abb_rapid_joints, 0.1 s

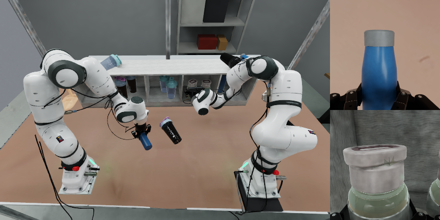R joints -6 44 40 -120 -157 114 145, 661 -200 129, 97 10 -20, 11 -99 2, 86. L joints -41 13 -12 -151 13 163 -96, 233 183 25, 0 1 -100, 51 -86 -1, 52. Camera -441 -3 967, 71 2 -70, 2 -100 -1
T_ROB_R: MoveAbsJ [-6.4,44.1,39.8,-119.9,-157.0,114.0,145.3], vmax, fine, tool0;
T_ROB_R: g_MoveTo 85.6;
T_ROB_L: MoveAbsJ [-41.3,13.5,-12.5,-151.2,12.9,163.2,-96.1], vmax, fine, tool0;
T_ROB_L: g_MoveTo 52.2;

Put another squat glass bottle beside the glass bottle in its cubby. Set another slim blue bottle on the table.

T_ROB_R: MoveAbsJ [-5.6,44.2,39.0,-119.4,-157.7,115.2,146.8], vmax, fine, tool0;
T_ROB_R: g_MoveTo 44.8;
T_ROB_L: MoveAbsJ [-41.6,14.0,-11.8,-151.2,13.2,164.1,-96.1], vmax, fine, tool0;
T_ROB_L: g_MoveTo 12.5;
